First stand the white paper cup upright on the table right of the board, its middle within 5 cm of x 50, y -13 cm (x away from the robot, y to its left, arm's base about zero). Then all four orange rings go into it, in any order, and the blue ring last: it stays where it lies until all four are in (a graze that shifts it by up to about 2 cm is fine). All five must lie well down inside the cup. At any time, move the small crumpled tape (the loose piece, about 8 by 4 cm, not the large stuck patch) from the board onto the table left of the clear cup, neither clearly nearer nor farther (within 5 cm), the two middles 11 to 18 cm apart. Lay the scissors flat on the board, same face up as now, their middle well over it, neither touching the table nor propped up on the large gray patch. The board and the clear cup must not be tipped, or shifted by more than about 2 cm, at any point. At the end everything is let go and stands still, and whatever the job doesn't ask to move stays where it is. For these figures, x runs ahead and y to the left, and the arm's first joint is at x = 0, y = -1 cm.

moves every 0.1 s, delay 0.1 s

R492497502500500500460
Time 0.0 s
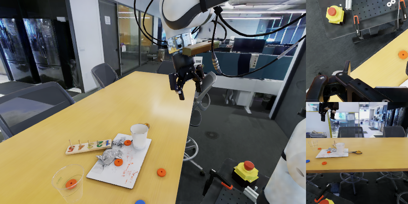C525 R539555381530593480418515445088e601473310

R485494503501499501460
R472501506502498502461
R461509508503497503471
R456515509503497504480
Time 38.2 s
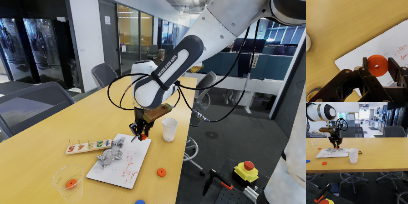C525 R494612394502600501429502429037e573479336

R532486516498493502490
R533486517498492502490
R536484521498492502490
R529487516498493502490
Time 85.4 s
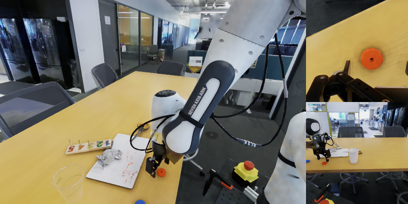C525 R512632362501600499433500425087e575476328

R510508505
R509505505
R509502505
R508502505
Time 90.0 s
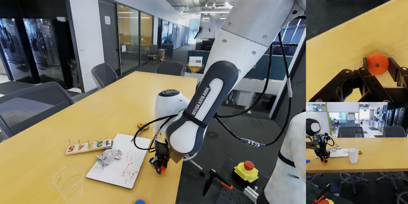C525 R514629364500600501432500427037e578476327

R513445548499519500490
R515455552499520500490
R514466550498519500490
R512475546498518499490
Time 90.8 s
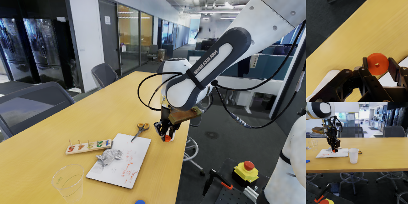C525 R520608388499600502413500451037e591473322

R506493534497512499490
R505495536497512499490
R505496539497513498490
R506496545497515498490
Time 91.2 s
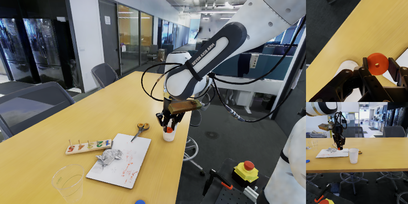C525 R523603398498600502407499463037e591473323

R505498536497511498490
R505501536497510499490
R504503532497509499490
R504503531497509499490
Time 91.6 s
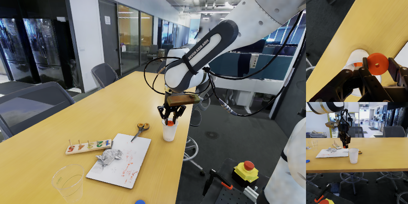C525 R525601407499600503404499472037e589473326

R503503529496508499490
R502503526496507499490
R501504519496505499490
R500507516497504499490
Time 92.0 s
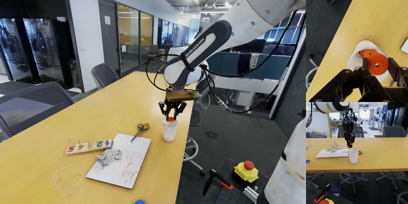C525 R527600415499600503402500480037e587474330

R499508513497504499490
R500509513497503500490
R500509514497503500490
R501509514497503500490
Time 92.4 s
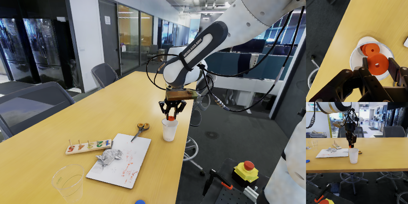C525 R527601418500600502401500483037e586475332

R500509514497503500490
R499508511497502500490
R498507508497502500490
R498507506497501500490
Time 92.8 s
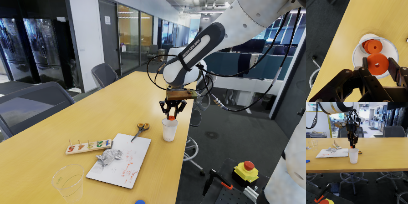C525 R528601420500600502401500485037e585475333

R498506505497501500490
R498506505497501500490
R498505505497501500490
R498505504497501500490
R498505504497501500490
R499506504497501500490
R499506504497501500490
R499506504497501500490
R499506504497501500490
R499506504497501500490
R499505504
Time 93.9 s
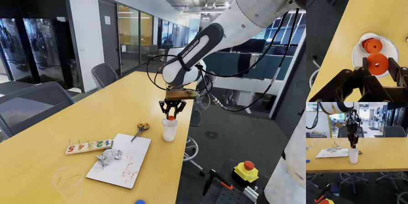C525 R527602421500600502401500485037e584476334

R499503503
R499502502
hold
hold
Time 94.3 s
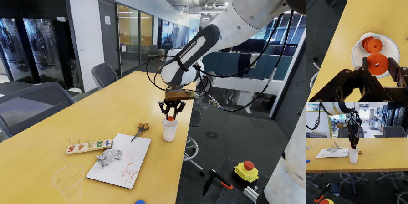C525 R527603422500600500401500487037e583476336

hold
hold
hold
R500508499
R500517499
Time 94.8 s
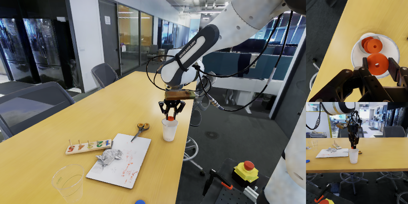C525 R527603422500600500401500486037e582476336

R500529499
R500538500
R500538501
R500534501
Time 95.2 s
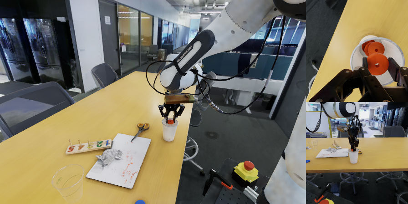C525 R527610421501600498401501486037e580478339

R500522500502500501514
R499511500
R499503500
R499500500502500502496
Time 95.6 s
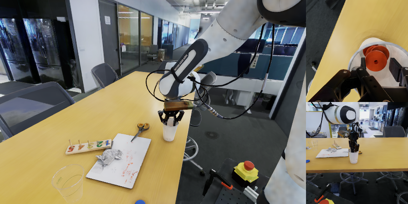C525 R527617422502600498401501486044e577480343

R499499499502500502495
R499499499502500502495
hold
hold
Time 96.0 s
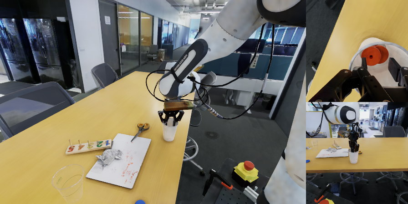C525 R527617422501600498401501486040e576480343

hold
hold
R501500497
R501499497
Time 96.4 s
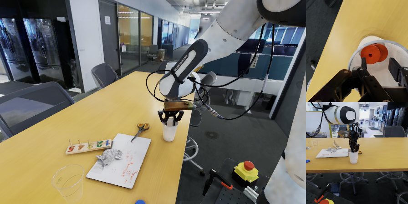C525 R527617422500600499401500486041e577480343

R501498497
R500498498
R500488498
R500478498
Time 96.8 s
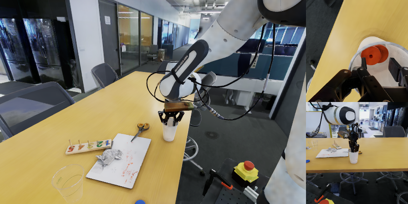C525 R527617422500600500401500486041e577480342

R500459498
R501442497
R491432499499504499500
R481429503499508499500
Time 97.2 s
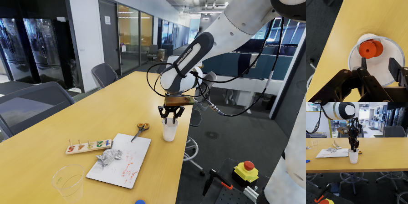C525 R526608422498600500401498486041e580478339

R469452507499511498500
R460478509499512497500
R454501511499512496500
R453519512498513496500
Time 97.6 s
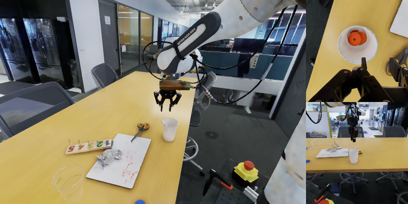C525 R518592424496600501400496494041e583476334

R454529514498513496500
R455534516498514496500
R466526515499511497500
R466528515500511498540
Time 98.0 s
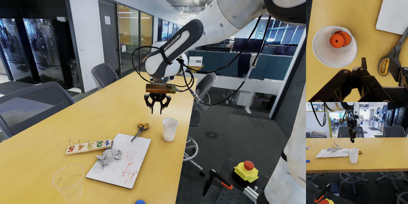C525 R507598425498600500400498504041e575480341

R465530514500512498540
R462534514500513498540
R468527511500510498535
R469532511500510499527
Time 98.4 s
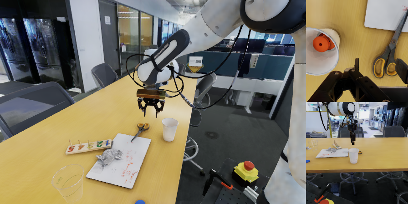C525 R500605428499600500401499512061e569484346

R469535511500511499519
R468540512500512499510
R473532510500510499500
R477534508500509498500
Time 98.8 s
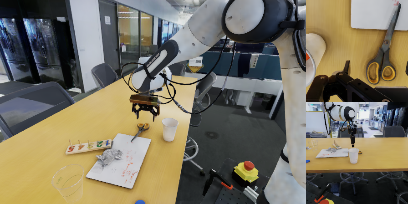C525 R493615430499600499402499521087e561490352

R481533507500508499500
R483531506501508499500
R485529506501507499500
R486526505501506498500
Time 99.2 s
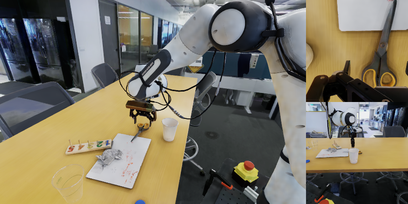C525 R489624431499600499404499526087e557495355

R488518504500505498500
R489515503500504499500
R491513503501504499500
R492513503501503499500
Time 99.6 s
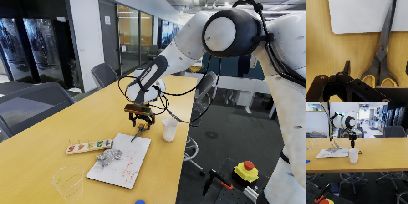C525 R488629432499600499404499529087e554498357

R493514502501503499500
R493514502501503499500
R493514501500503499500
R493512501500503499500
